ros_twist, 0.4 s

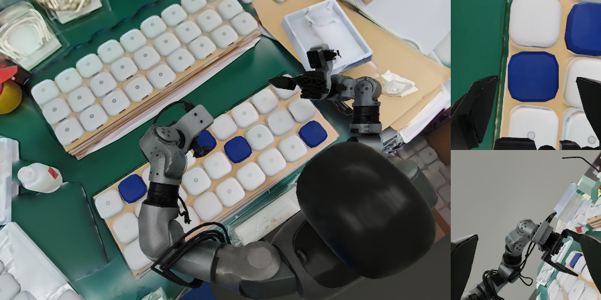R 308 -101 186, 38 83 40, 54 15 -83, 82. L 317 115 75, 9 -49 -87, -99 -16 -1, 68. Camera 97 150 758, 23 -11 -97, -48 -88 -1

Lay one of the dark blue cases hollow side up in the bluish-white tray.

right_twist: {linear: {x: 0.000, y: 0.000, z: 0.000}, angular: {x: 0.00, y: 0.00, z: 0.00}}
right_gripper: {position: 0.082}
left_twist: {linear: {x: -0.003, y: 0.019, z: -0.015}, angular: {x: 0.09, y: 0.06, z: 0.04}}
left_gripper: {position: 0.070}
